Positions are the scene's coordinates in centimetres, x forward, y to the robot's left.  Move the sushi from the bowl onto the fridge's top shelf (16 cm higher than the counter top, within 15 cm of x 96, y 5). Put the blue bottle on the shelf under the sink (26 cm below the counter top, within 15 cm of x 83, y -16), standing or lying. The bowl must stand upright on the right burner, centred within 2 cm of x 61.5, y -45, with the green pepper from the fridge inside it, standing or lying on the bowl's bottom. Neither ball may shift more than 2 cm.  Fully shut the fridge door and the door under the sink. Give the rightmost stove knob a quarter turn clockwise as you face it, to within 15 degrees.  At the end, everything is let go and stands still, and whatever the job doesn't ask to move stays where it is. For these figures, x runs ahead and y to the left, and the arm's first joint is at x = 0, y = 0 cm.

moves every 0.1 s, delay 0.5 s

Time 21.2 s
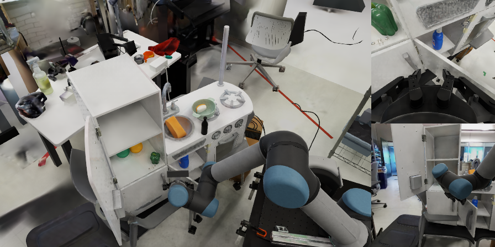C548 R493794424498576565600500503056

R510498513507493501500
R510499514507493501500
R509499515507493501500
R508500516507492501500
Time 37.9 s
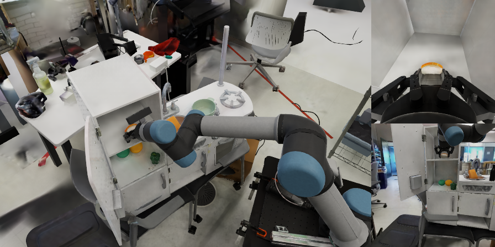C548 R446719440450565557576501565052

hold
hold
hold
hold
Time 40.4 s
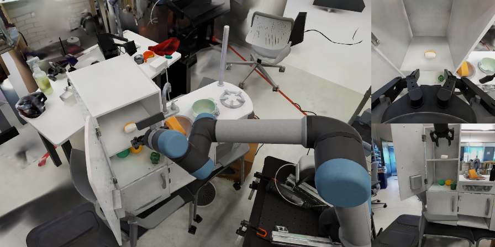C548 R462702420459564565584500554063

hold
hold
R499506501499502501500
R497521503499506502500
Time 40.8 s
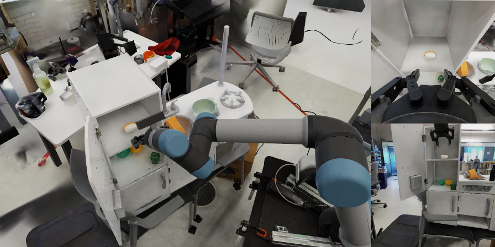C548 R462701420459564565584500554063

R494542507499512503500
R493564509499518504500
R493581510500522505500
R496591509501524507500
R500594507503525508500
R504591505504523509500
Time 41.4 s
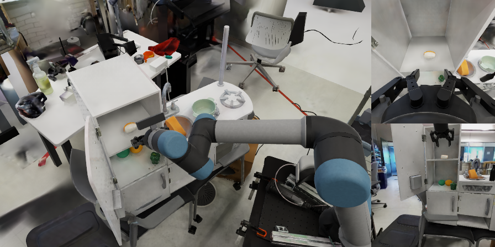C548 R462705421461564566587502550063

R507585502506521509500
R508574501506517509500
R509559499506514507500
R506538499504508505500
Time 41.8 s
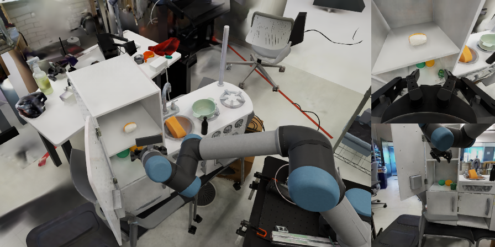C548 R460732425476561575597509524063

R502519498502503502500
R500507498
R500505498
R500505499
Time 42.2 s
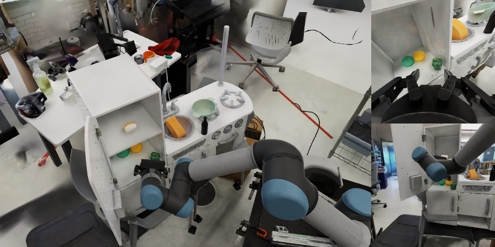C548 R463760426489554584598519500063

R499504499
R499504499
R500503499
hold
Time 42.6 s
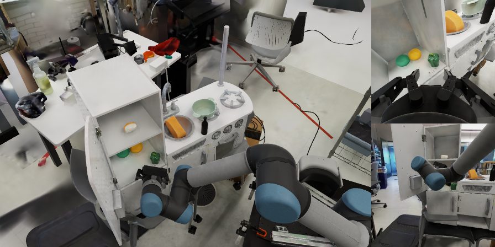C548 R464767426492551585597523496063

hold
hold
hold
hold
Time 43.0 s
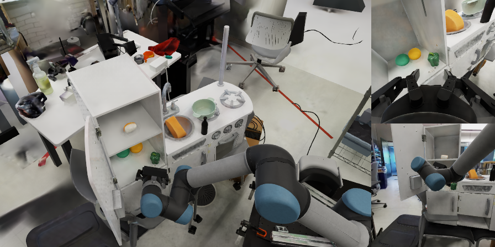C548 R464767426492551585597523496063

R499501505499505502500
R498501511498509504500
R498501516498512506500
R498502517498512506500
R498502517498512506500
R499502511498508504500
R499501511498508504500
R499502513498510505500
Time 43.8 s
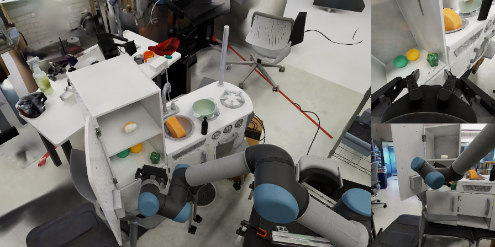C548 R464768427496552585596525489063

R498501518498513507500
R499502513499509505500
R499502512498509504500
R499503513498510504500
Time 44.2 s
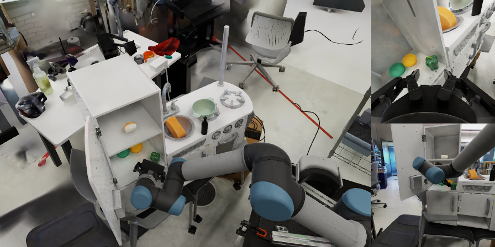C548 R463768432503554584592531477063

R499503517498513506500
R499503513499509504500
R502505511499509502500
R504507511499510501500
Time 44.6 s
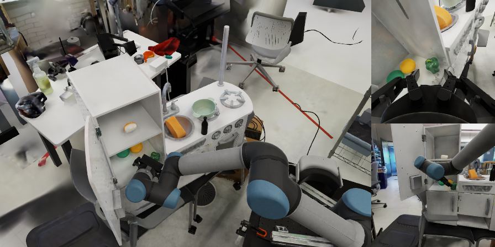C548 R462769437510556582587536465063

R506510514500512501500
R504507510500508501500
R504507510500506500500
R504507511500506500500
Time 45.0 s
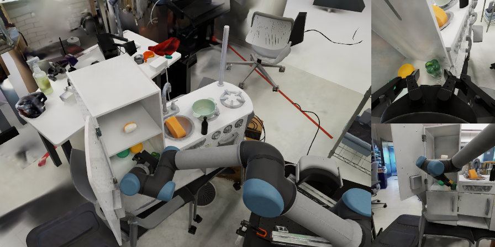C548 R462770441517558579579540454063

R504506510500505500500
R503505508
R503505507
R502503506
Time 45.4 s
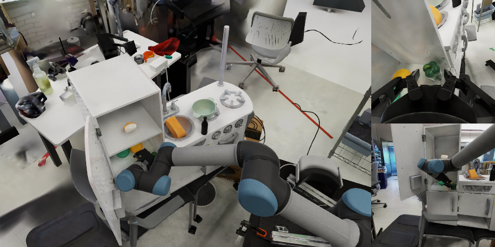C548 R463773445525559577573540445063

R502502503
R501501502500500500460
R501501501500500500460
R501500501499500500460
